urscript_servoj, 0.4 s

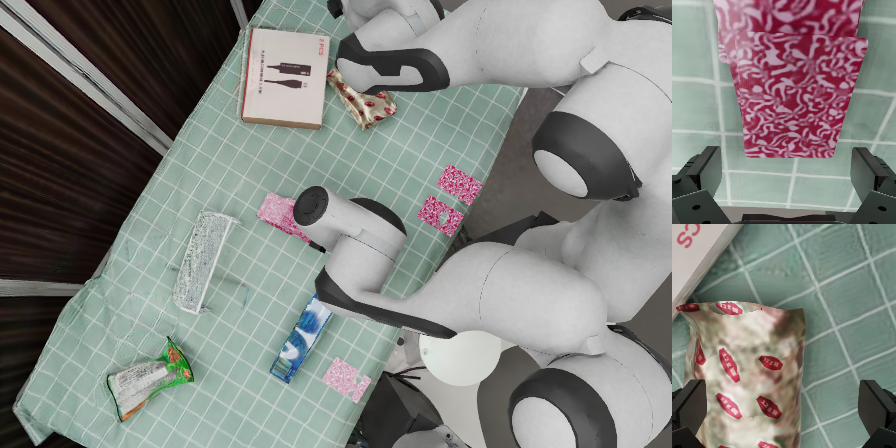R joints 1 20 -15 -125 8 144 -40, 542 -384 87, -1 0 -100, -40 -92 1, 85. L joints 81 -41 -120 -131 -59 111 -47, 293 -53 24, -45 -5 -89, 12 -99 0, 74. Camera 328 61 1126, 8 -11 -99, -84 -55 0
servoj([0.0168, 0.3471, -0.2553, -2.1852, 0.1329, 2.5104, -0.7047]) # right
rq_move(1) # right
servoj([1.4193, -0.7176, -2.0898, -2.2824, -1.0348, 1.9324, -0.8181]) # left
rq_move(34) # left

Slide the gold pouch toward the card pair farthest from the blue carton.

servoj([0.0098, 0.3713, -0.2472, -2.1457, 0.1449, 2.4991, -0.7104]) # right
rq_move(0) # right
servoj([1.4353, -0.7314, -2.1097, -2.2728, -1.0467, 1.9358, -0.8133]) # left
